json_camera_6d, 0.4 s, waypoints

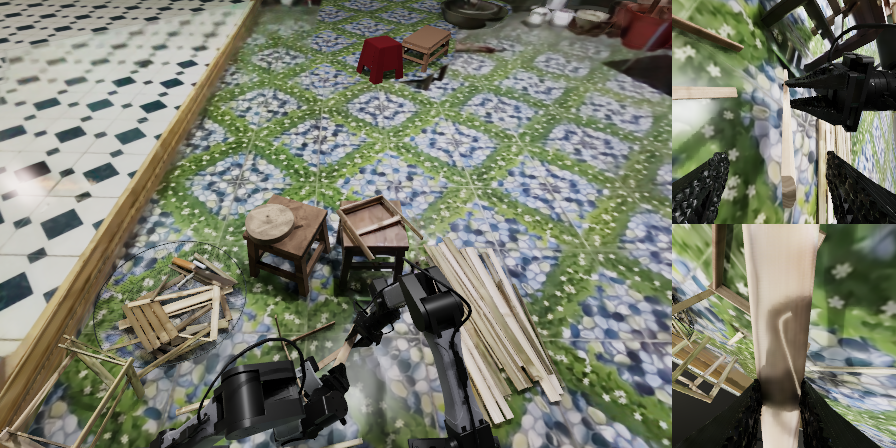R 49 377 1039, -63 67 39, 71 70 -5, 28. L -6 422 920, 31 -24 92, 66 -64 -39, 69. Camera 1187, 2 -67 -74
{"right": {"position": [0.049, 0.377, 1.039], "rotation": [0.313, -0.246, 0.917, 0.708, 0.704, -0.053], "gripper": 0.028}, "left": {"position": [-0.006, 0.422, 0.920], "rotation": [-0.685, -0.727, 0.041, 0.659, -0.643, -0.389], "gripper": 0.069}}

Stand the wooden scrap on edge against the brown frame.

{"right": {"position": [0.049, 0.376, 1.039], "rotation": [0.311, -0.251, 0.917, 0.715, 0.697, -0.051], "gripper": 0.000}, "left": {"position": [-0.006, 0.420, 0.921], "rotation": [-0.685, -0.728, 0.030, 0.664, -0.641, -0.385], "gripper": 0.064}}
